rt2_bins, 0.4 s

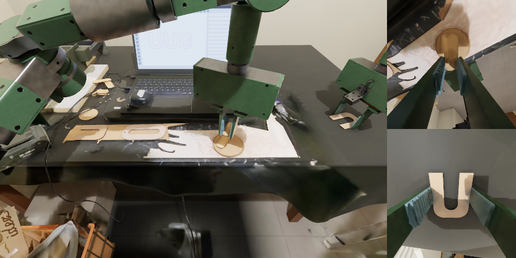R 541 -470 12, 1 1 -100, 97 25 1, 58. L 443 -91 73, 0 -1 -100, -51 -86 1, 19. Base. Head -3 44. Camera 141 -5 377, 71 -2 -70, -3 -100 -1

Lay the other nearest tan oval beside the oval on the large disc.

0 128 128 128 128 128 128 108 122 113 101 129 128 115 239 128 128 128 128 128
